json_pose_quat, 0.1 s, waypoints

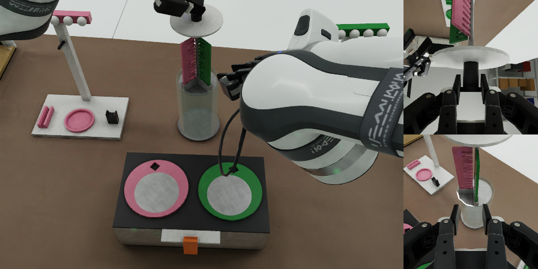R 513 -15 280, 58 57 -59, 70 -71 0, 34. L 598 58 366, 21 -79 -58, 97 25 0, 31. Camera 36 4 733, 59 4 -81, 9 -100 1
{"right": {"position": [0.513, -0.015, 0.280], "rotation": [0.171, -0.825, -0.339, -0.419], "gripper": 0.034}, "left": {"position": [0.598, 0.058, 0.366], "rotation": [0.363, 0.543, 0.703, -0.281], "gripper": 0.031}}

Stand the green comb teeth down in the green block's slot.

{"right": {"position": [0.534, -0.002, 0.265], "rotation": [0.171, -0.824, -0.340, -0.419]}, "left": {"position": [0.598, 0.057, 0.367], "rotation": [0.365, 0.542, 0.704, -0.279], "gripper": 0.000}}
